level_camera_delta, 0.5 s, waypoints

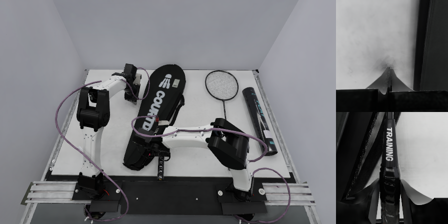R -38 822 336, 3 90 43, 100 -3 0, 26. L -199 834 653, 9 92 38, 98 -2 -17, 0. Camera 854, -1 82 57, 100 1 0

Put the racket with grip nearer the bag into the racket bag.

R491507500500497502474
